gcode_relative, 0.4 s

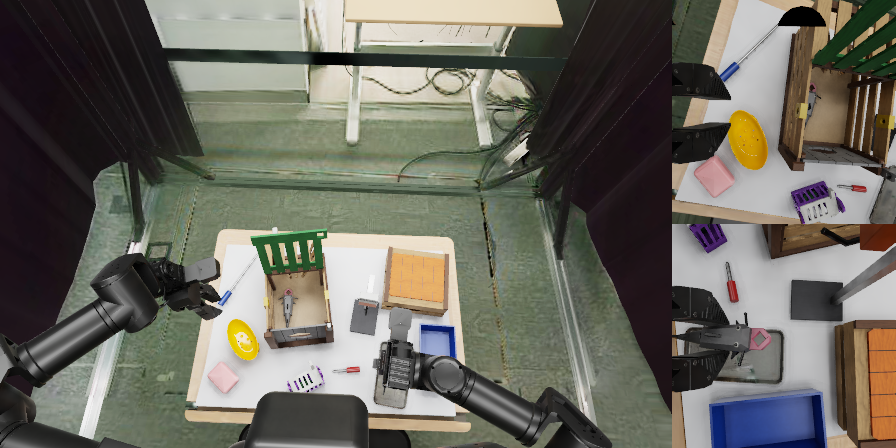R 265 -171 118, 14 3 -99, -11 -99 -5, 30. L 387 287 203, 7 -25 -97, -97 -26 0, 27. Camera 65 -44 1292, 47 2 -88, 4 -100 0

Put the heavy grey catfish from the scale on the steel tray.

T1 G91 G1 X-6.5 Y-17.2 Z-35.0 A-0.3 B14.7 C-1.9 S0.0
T2 G91 G1 X0.0 Y0.0 Z0.0 A0.0 B0.0 C0.0 S26.0
